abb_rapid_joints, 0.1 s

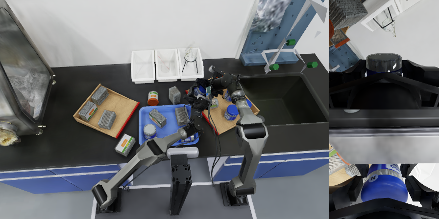R joints 3 113 -101 27 55 11, 496 -190 202, 47 39 -79, 16 85 51, 80. L joints -56 154 -130 -70 -48 94, 501 -173 174, 98 -20 4, 15 84 52, 67. Camera -174 33 1032, 55 -2 -83, -5 -100 -1
T_ROB_R: MoveAbsJ [2.8,113.1,-101.2,26.6,55.5,10.6], vmax, fine, tool0;
T_ROB_R: g_MoveTo 80.0;
T_ROB_L: MoveAbsJ [-56.1,153.7,-130.2,-70.1,-48.4,93.8], vmax, fine, tool0;
T_ROB_L: g_MoveTo 67.3;

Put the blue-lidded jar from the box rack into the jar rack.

T_ROB_R: MoveAbsJ [2.9,113.6,-101.9,26.8,55.6,11.1], vmax, fine, tool0;
T_ROB_R: g_MoveTo 78.0;
T_ROB_L: g_MoveTo 51.5;
